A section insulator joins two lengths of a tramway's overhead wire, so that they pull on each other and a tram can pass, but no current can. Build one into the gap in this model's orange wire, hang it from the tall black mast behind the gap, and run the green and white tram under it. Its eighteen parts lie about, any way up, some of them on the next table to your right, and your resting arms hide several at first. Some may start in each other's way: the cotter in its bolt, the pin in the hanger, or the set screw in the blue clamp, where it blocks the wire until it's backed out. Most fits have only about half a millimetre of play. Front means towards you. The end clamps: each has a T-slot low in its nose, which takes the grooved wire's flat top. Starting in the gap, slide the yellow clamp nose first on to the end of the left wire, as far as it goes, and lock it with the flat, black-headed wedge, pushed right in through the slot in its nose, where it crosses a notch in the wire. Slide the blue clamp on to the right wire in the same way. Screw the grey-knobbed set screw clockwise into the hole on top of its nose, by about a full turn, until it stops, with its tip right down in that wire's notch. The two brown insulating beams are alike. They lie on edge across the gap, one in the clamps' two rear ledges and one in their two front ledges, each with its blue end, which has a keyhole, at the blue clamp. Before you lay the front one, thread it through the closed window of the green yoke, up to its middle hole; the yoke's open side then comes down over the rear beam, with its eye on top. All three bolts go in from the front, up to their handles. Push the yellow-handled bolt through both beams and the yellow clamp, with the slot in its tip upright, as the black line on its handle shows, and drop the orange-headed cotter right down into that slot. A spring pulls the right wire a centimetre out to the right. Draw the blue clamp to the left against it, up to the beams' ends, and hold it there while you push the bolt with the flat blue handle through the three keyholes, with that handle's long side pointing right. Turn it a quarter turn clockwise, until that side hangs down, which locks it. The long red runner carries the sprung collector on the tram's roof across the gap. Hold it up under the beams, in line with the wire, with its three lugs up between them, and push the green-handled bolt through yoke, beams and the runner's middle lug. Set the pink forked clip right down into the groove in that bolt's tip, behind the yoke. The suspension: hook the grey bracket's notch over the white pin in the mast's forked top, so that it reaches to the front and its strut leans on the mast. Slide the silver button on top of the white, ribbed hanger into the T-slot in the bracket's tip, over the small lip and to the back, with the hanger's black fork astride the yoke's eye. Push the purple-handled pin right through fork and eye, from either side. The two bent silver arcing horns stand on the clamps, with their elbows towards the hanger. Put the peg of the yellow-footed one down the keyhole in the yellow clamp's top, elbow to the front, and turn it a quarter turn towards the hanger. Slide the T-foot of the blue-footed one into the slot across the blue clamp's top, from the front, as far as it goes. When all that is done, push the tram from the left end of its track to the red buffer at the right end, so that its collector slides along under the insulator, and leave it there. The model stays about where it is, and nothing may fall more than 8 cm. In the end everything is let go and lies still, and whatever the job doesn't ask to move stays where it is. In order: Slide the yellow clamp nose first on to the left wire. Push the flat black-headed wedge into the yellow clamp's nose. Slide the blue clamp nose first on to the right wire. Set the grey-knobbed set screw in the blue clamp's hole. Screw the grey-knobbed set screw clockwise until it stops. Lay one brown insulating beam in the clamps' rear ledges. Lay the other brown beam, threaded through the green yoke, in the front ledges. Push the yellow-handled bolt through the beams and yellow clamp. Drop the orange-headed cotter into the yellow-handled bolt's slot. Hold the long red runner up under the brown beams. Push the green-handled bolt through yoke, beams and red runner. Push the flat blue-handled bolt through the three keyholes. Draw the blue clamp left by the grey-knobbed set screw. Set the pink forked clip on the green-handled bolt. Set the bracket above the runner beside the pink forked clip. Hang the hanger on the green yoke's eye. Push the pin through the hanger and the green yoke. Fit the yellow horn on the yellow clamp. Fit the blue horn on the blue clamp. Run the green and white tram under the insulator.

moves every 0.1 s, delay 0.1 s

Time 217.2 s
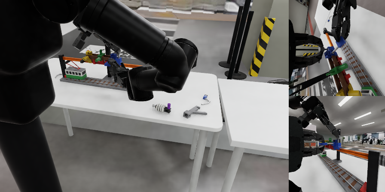C531 R456595498451504587503600497012e522550373 L467585516553576538441500581021e359509465

hold
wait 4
R500500501
R501499503
R502499504
